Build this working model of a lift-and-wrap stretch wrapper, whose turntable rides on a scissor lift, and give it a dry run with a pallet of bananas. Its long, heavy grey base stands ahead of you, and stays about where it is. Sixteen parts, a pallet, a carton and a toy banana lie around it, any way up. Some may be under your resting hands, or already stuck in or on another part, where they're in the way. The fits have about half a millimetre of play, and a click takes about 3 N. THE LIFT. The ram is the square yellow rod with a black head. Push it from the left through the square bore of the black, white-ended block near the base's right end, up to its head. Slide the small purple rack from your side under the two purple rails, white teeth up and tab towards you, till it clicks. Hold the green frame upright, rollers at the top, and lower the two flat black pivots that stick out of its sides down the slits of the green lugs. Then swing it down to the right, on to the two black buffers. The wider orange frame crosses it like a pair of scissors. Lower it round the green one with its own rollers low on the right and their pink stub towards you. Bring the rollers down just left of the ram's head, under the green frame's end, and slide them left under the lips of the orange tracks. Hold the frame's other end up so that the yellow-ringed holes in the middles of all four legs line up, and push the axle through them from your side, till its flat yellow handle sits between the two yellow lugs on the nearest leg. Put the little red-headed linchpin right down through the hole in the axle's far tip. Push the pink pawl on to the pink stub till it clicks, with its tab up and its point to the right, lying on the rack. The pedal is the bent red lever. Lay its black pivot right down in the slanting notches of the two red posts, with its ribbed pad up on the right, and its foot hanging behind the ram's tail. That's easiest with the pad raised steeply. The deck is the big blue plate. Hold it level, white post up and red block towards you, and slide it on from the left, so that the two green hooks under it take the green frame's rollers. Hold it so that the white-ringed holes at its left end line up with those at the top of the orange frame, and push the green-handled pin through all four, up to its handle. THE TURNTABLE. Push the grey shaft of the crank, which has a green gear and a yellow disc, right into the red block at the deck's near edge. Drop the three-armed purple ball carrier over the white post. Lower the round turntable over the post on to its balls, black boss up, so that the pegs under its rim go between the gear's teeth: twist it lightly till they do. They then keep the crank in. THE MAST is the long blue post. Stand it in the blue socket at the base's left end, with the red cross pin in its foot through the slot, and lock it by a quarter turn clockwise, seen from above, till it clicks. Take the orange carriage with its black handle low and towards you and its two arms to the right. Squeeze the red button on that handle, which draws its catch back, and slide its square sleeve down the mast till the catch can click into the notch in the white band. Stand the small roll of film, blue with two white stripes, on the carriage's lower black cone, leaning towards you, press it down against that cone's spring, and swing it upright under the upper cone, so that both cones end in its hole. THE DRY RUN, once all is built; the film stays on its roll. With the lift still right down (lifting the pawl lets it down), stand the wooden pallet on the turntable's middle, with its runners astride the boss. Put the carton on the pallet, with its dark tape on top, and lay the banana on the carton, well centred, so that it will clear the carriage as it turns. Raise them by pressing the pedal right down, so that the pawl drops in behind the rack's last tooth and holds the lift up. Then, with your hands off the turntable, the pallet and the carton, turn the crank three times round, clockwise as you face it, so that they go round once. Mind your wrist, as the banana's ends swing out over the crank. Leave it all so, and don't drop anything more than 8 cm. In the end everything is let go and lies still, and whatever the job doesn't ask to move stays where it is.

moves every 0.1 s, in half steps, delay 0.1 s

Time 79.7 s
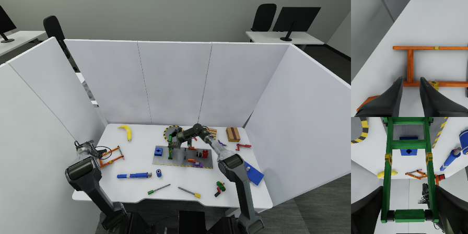C546 R492692380423564507491500400074 L374716362485597521584501555025

R500510500
R500506500
R501506502
R500506500
R500506500
R500504500
R500504500
R500504500
R500504500
R500504500
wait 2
R529506500499500498490
R557508501499502494490
